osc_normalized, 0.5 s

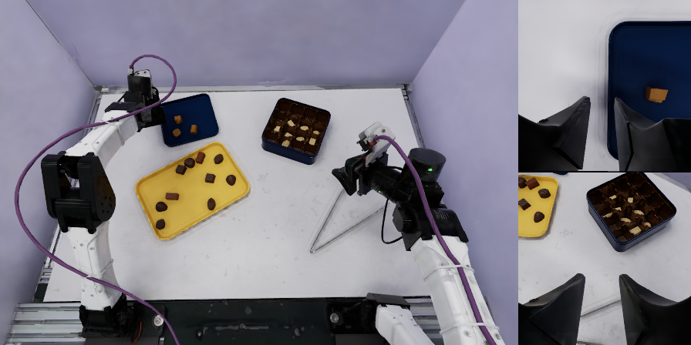R 325 -238 209, 74 54 -39, 59 -81 0, 39. L 592 302 56, 66 22 -71, 28 -96 -4, 26. Camera 25 -43 803, 44 1 -90, -1 -100 -1

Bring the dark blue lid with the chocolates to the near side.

[0.000, 0.000, 0.000, 0.000, 0.000, 0.000, 0.11, -0.001, -0.002, -0.001, -0.005, 0.004, -0.003, 0.40]
